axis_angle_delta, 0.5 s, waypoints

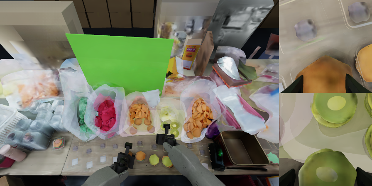R 479 -122 25, 50 -1 -87, -7 -100 -3, 77. L 352 131 38, 49 -9 -87, -21 -98 -2, 53. Base. Camera 159 59 943, 63 0 -78, 0 -100 0

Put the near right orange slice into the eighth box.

right position: 0.0 0.0 0.1; rotation: -0.75 -0.23 0.62 0.9; gripper: 6.6
left position: -0.1 0.1 0.1; rotation: 0.17 0.58 -0.80 0.4; gripper: 6.8
base: 0.0 0.0 0.0
